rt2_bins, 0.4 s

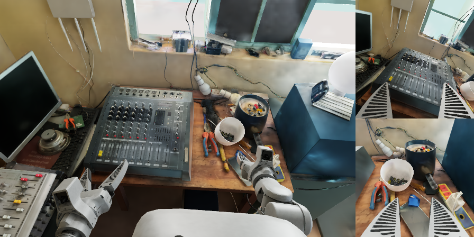R 494 -252 128, 79 -10 -61, -12 -99 0, 71. L 335 256 258, 92 -1 -38, 13 -94 32, 119. Camera 1 36 888, 66 1 -75, 5 -100 3

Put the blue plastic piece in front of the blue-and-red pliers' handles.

0 146 130 107 130 140 123 105 128 128 128 128 128 128 3
